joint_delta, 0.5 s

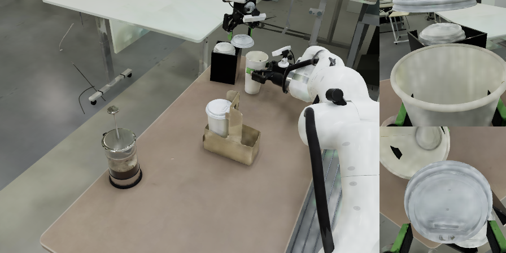R joints 26 10 -24 -97 4 106 -135, 612 -368 208, 0 0 -100, 65 76 0, 80. L joints -62 54 -2 -68 114 127 -125, 529 -342 113, 95 -29 -9, -29 -96 1, 78. Camera 175 821 824, 37 -66 -66, -87 -49 0

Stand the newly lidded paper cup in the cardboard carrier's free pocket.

R500500500500500500500495 L501491498492498502503499
